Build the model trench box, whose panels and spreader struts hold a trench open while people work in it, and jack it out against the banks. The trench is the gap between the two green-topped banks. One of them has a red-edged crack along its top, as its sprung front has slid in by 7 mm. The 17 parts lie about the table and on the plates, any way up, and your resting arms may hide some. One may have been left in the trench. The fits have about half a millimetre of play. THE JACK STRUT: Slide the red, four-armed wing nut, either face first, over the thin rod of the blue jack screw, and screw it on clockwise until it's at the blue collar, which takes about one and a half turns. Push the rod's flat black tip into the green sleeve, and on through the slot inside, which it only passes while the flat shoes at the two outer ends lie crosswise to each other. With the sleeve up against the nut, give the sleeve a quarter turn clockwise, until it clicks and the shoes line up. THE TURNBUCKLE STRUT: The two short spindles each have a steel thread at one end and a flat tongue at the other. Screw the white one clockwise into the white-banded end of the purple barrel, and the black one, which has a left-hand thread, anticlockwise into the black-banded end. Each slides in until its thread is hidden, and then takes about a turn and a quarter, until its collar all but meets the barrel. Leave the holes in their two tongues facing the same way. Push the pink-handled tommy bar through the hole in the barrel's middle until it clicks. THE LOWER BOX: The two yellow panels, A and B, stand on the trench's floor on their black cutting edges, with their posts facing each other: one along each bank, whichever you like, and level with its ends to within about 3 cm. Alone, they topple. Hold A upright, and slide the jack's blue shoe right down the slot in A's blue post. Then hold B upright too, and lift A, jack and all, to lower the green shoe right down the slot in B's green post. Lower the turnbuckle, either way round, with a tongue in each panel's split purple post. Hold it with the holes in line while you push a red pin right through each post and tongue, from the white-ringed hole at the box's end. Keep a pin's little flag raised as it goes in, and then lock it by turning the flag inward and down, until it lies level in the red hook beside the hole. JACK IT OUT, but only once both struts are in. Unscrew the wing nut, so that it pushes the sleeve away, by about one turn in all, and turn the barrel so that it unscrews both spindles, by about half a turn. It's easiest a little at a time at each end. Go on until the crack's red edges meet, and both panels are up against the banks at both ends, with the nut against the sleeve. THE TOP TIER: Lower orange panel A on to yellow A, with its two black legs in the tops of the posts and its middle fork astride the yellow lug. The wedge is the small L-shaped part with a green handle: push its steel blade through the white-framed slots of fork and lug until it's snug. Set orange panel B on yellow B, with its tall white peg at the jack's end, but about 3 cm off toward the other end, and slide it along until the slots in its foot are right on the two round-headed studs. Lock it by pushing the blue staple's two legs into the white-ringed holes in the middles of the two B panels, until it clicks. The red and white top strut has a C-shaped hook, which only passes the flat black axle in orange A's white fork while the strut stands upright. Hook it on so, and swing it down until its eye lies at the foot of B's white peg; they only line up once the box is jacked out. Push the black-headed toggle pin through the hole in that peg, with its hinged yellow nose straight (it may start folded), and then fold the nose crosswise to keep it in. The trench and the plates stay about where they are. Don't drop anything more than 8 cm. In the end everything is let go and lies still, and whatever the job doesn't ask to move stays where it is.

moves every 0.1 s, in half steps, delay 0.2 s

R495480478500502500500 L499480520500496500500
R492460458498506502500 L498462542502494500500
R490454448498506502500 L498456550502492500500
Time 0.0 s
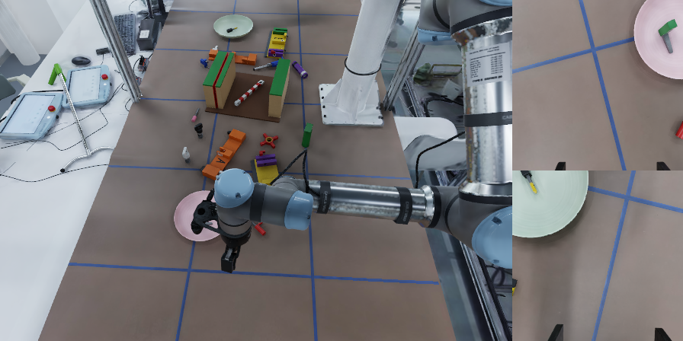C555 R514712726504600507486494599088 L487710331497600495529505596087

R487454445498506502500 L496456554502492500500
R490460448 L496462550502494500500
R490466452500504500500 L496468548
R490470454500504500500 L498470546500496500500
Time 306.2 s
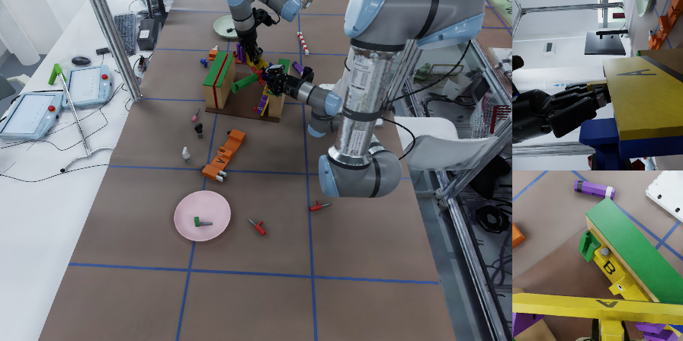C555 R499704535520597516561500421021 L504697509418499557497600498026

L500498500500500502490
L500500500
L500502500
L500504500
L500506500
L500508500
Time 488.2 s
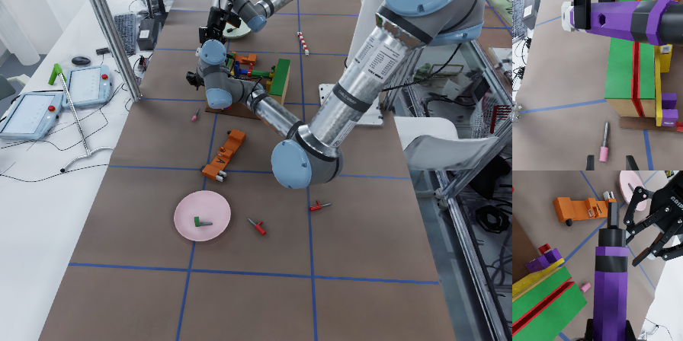C555 R449699535469572438440434454031 L446711501473584546594534494035

L464534498489504486500
L472526497491504488500
L474528499491504488500
L474530499491504488500
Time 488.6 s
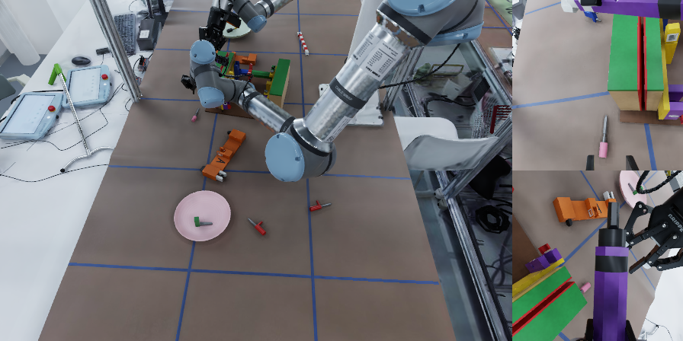C555 R449699535469572438440434454031 L442716501479588543596528491035

L474532499491504488500
L472536499491504488500
L472538499491504486500
L470538499489504486500
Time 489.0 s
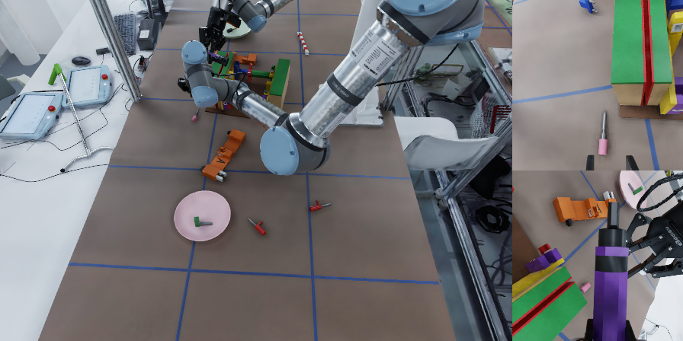C555 R449699535469572438440434454031 L439719500484590540597523488035

L474532499491502488500
L476534499491502488500
L480534499492502490500
L480536501492504490500
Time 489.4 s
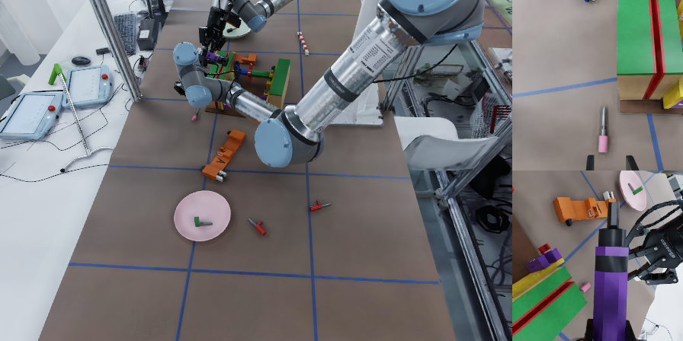C555 R449699535469572438440434454031 L436724500489592537598517486035

L482536501492504490500
L482534501492504490500
L484532501494502490500
L484530501494502490500
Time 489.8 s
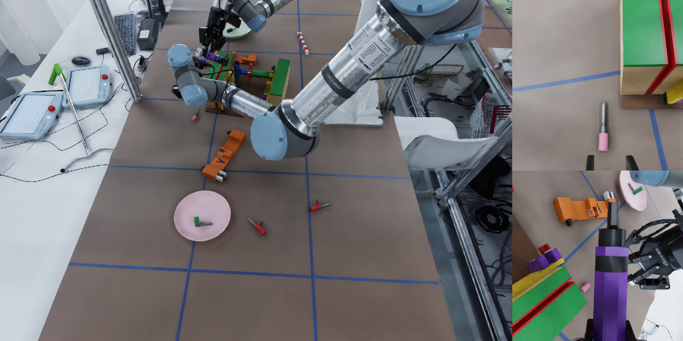C555 R449699535469572438440434454031 L434729500494594533598512484035

L486526501494502492500
L488522501494502492500
L490520500496502494500
L492518500496502494500
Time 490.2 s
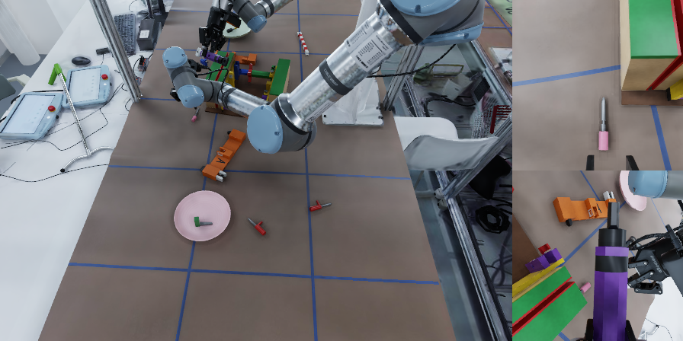C555 R449699535469572438440434454031 L432733500498595531598508483035

L492516500496502496500
L492516500
L494514502498502496500
L496514502
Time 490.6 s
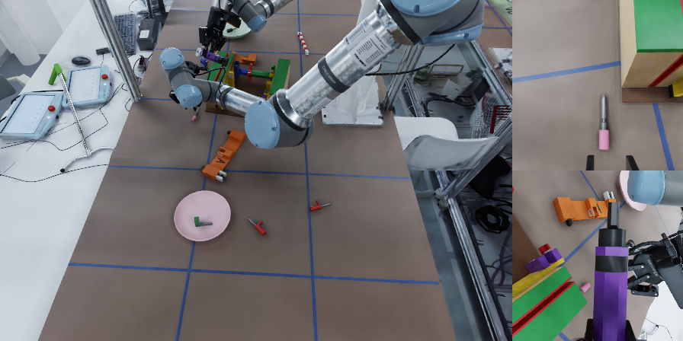C555 R449699535469572438440434454031 L432735500500596529598505482035

L496512502498502496500
L496510504
L498510504
L498508504498500498500
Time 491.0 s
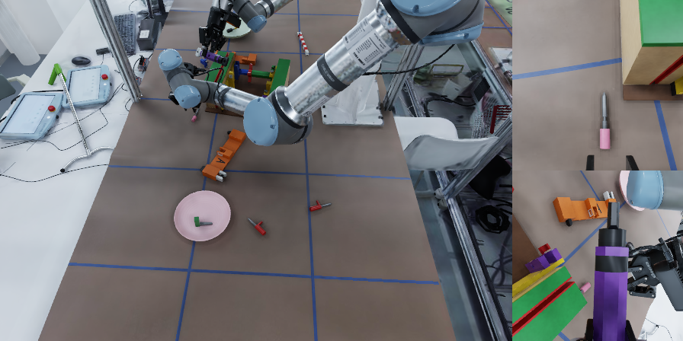C555 R449699535469572438440434454031 L431737500502596528598504482035

L498508502
L500508504498500496500
L500510504
L500510504
